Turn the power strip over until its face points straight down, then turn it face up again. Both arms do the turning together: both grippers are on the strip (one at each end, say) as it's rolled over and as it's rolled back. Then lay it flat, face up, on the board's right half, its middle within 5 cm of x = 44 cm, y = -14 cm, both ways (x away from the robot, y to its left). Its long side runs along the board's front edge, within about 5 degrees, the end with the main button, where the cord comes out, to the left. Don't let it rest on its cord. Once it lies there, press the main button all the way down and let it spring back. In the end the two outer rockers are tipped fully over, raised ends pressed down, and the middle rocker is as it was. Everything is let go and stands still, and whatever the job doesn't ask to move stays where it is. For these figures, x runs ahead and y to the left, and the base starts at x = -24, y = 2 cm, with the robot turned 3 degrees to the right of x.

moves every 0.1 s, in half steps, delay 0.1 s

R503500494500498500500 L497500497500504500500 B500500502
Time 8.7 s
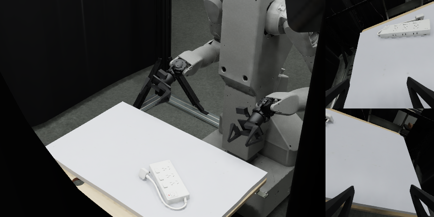C534 R485815742436534431423470556089e579821867 L574812656438531428436533569089e690821761 E500553

R503496492499496501500 L493500498500510500500
R512494472496486498500 L483498491501524499500
R519492455493478498500 L475496482500536497500
R528486427490468498500 L466492472499544499500
R516486450493480501500 L473492474499534499500
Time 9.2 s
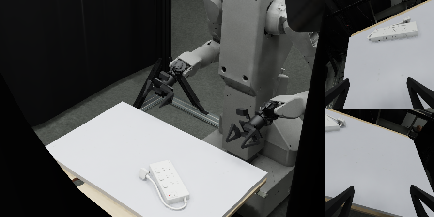C534 R491815733448533421415475545089e575821867 L569812654423532445454531583089e694820749 E500553

R520484440492478500500 L468494472500538497500
R511488462494484500500 L474496484501532499500
R528488430494474497500 L466494469502538496500
R513486452496484501500 L471494475503532497500
R527480423492476497500 L466490466503536497500
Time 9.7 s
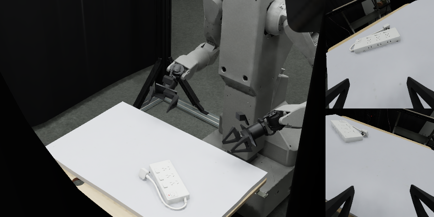C534 R498814719465530411407479529089e565824862 L562811648410535472481528594089e697816726 E500553

R513486452494484497500 L468492475503534497500
R525488430497478494500 L466498472503534494500
R512486454499486499500 L470494471504532493500
R524488431497478494500 L467494473504532493500
R514490451499484496500 L470490468504532493500
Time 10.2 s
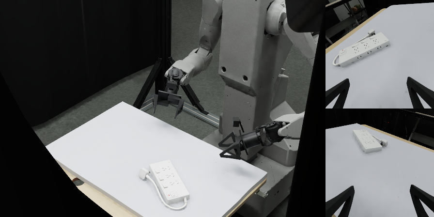C534 R505812705482529406402485514089e556827852 L554811643408539502512523597089e692811704 E500553

R524492431503478492500 L470496473503532492500
R514490454502484496500 L474494472503530492500
R501490475500492500500 L482492475502520493500
R510492455504486496500 L481494477502520493500
R516498461503486494500 L478500485503526492500
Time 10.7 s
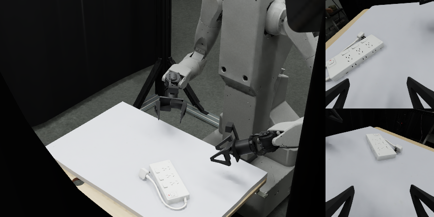C534 R511814694499533406400492498089e547828842 L548811639415545528539516591089e681804686 E500553

R501488472500492500500 L481502485503520492500
R504492463506486497500 L481494477500518492500
R510502469507488496500 L481500482500526489500
R513498447509482495500 L477506481501528486500
R503492465506488497500 L475500474501530486500
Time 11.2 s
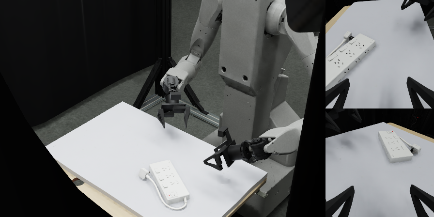C534 R515814686511537408401496487089e540828834 L545813636427551545557509582089e671800676 E500553

R505506465511486498500 L473506474498534483500
R508512465514482498500 L471518478495538477500
R507522472517484498500 L477522484494532479500e425458449
R491512481513492502500 L479522487492526483500e445458456
R486504494507498504500 L489512488492514488500e473466468
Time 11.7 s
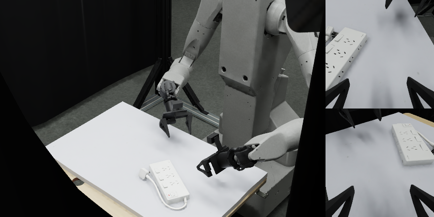C534 R519819679524548415403502474089e532826826 L541819633448561560576501565089e657794667 E500553

R493506498 L495500488493504496500
R496504501 L503498494
R494500500e489494502 L504506499
R494498500e489494502 L503506500
R493498501 L501506501
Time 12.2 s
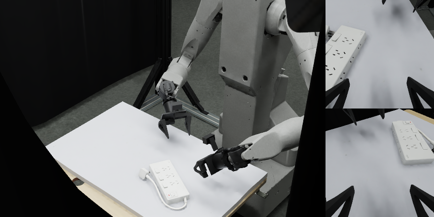C534 R519820679524550417404502473089e529825825 L539818632450563559577502564089e654790663 E500553

R492494500 L503506503
R492494500 L503506503
R494496500
R496498501
R497498500
hold
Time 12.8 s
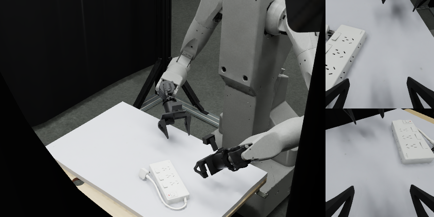C534 R518820679523550416404501474089e529825825 L540818632450564559577502564089e654790663 E500553

hold
B504503498
B507507496
B511510494
B513512494
B514513493
B514513492
B514513492
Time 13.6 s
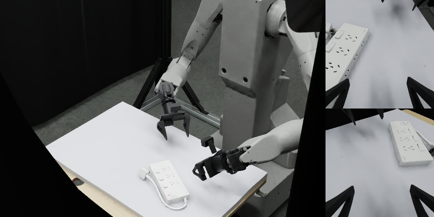C534 R516820675522550416403501475089e529825822 L538819628451564560578501562089e652790658 E500553

B515513492
B515513492
B515513492
B515514493
B514514493
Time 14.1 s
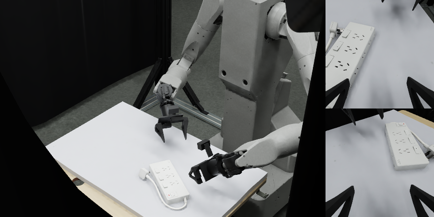C534 R514820671520550416403501477089e530825817 L534819623452564561579501561089e650790651 E500553

B514514493
B514513492
B515513492
B515513492
B515513492
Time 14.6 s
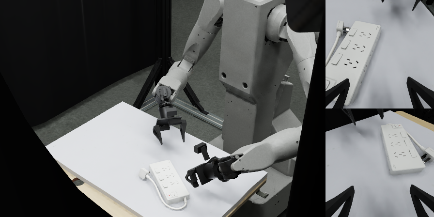C534 R512820667519550415402501479089e530825813 L531819619454564562581501559089e647790644 E500553

B514513493
B514513493
B514513492
B514514492
B515514492
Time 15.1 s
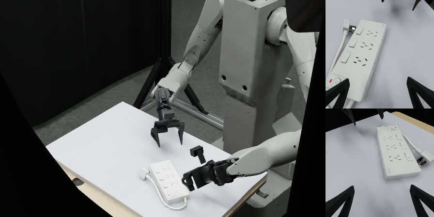C534 R509820663517550415402501481089e531825808 L527819614455564563582501557089e644790637 E500553

B515514493
B515513493
B515513492
B514513492
B514513492
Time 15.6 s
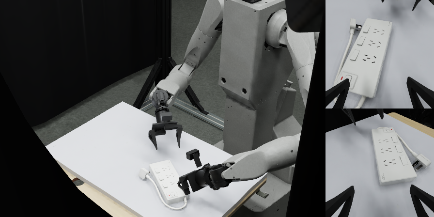C534 R506820659515550415401501483089e531825803 L524819610456564563583501556089e641790630 E500553

B514513493
B514513493
B514514493
B515514492
B515514492
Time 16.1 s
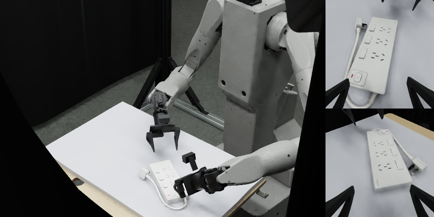C534 R504820655513550414401501485089e532825799 L520819605458564564584501554089e637790623 E500553

B515514492
B511510495
B507507497
B504503499
hold
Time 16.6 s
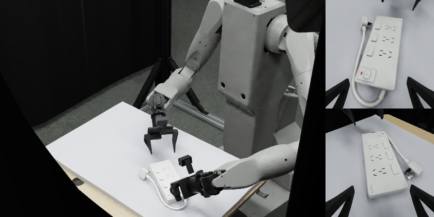C534 R502820651512550414401501487089e532825796 L517819602458564565585501553089e635790618 E500553

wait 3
R497520497501500498500 L503522497
R493540496 L508544494501502498500
R493550499 L507554495
R502550501 L505556504e503498500
R502542501 L496540507e501494496
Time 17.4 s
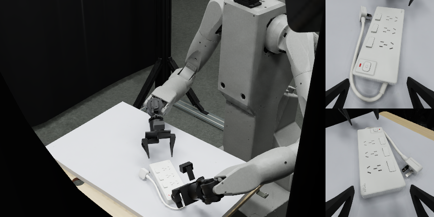C534 R500826650512549414401501487089e532825795 L518828601459564565585501552089e634791619 E500553

R499536502 L494524498
R487520497 L487510484
R481510495 L478502489
R482504493503496500500 L476496501500506503500
R484498492502490501500 L479496503500512503500e469480487
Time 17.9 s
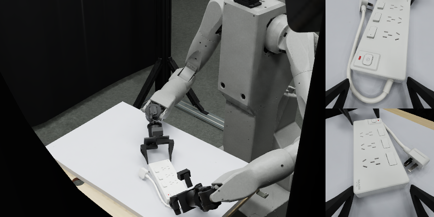C534 R498832650513550415401502486089e531824795 L516831599460564566586501552089e631790618 E500553

R489496491499484502500 L483496504500518500500e466474485
R494498492499478502500 L488488498499520502500
R498500490502478501500 L487488503499520502500
R499498489502480501500 L487494513502520501500
R503498484500488500500 L486498520502514501500e480480489
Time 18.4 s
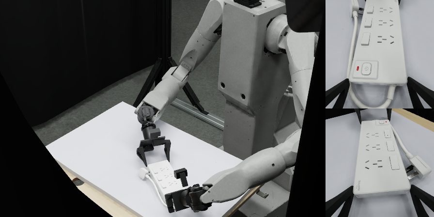C534 R497831647527550418405502469090e523822792 L514831600471564571593501537089e624786616 E500553

R504500483500494500500 L487498525500508500500e496478486
R507500482 L492492516
R510502482 L493490515
R505500488 L495494512
R506498492 L496496507e505492494
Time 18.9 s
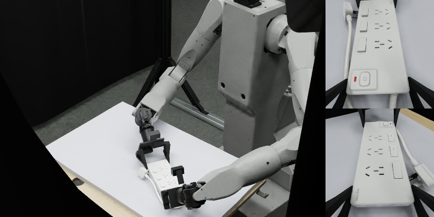C534 R497832645529550419406502467090e520820789 L512831605474565572594501533090e622784615 E500553

R503500497 L497496503e505490494
L500496500
L500494497
L500494497
hold
L498496499
hold
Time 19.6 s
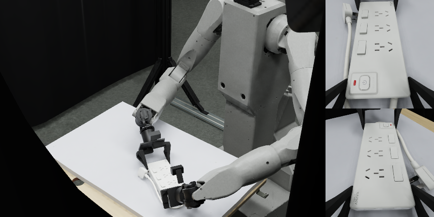C534 R498832644529550419406502467090e520820789 L512831605474564572594500533090e622783614 E500553

hold
hold
hold
R501500498500500500460 L502500501500500500460
R500500500500500500460 L502500501500500500460
R500498500500500500460 L500500500500500500460
